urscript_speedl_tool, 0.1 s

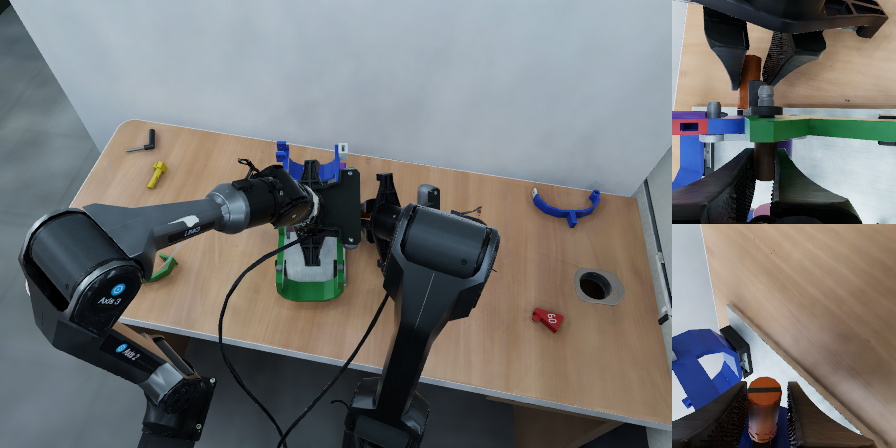R 55 754 546, -50 59 64, 3 75 -66, 26. L -14 704 498, 24 86 45, 2 46 -89, 14. Camera 807, 1 82 57, 100 -1 0

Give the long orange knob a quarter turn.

speedl(in_tool([-0.001, -0.004, -0.002, -0.02, 0.03, -0.03]), a=5) # right
rq_move(182) # right
speedl(in_tool([0.000, 0.000, 0.000, 0.00, 0.00, 0.00]), a=5) # left
rq_move(255) # left
